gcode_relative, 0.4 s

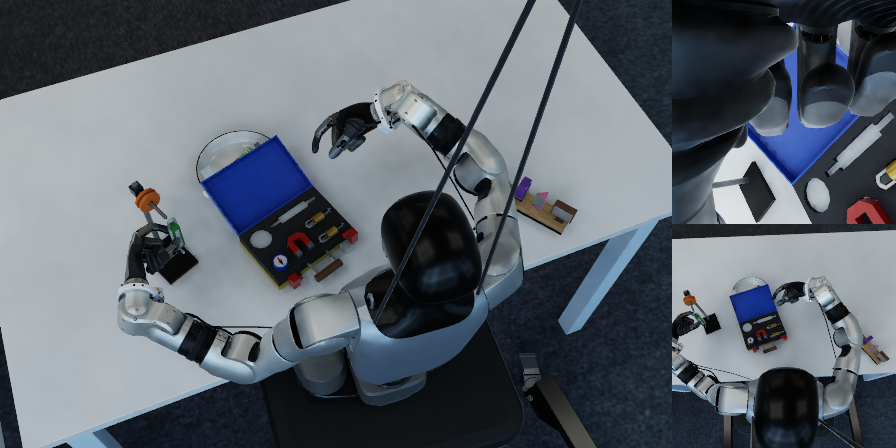R 335 39 233, -45 89 -2, 75 37 -54, 43, tips -38 67 132, -37 123 131, -32 75 77, -47 78 73, -57 80 60. L 274 329 182, 40 -92 -1, 91 40 -7, 15, tips 14 81 129, 12 110 128, 14 82 77, 29 84 75, 42 84 66. Camera -418 243 1305, 49 -14 -86, -28 -96 0

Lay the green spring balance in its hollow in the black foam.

T1 G91 G1 X0.0 Y0.0 Z0.0 A0.0 B0.0 C0.0 S45.1
T2 G91 G1 X-2.0 Y-1.0 Z-0.1 A0.0 B0.0 C0.0 S0.0
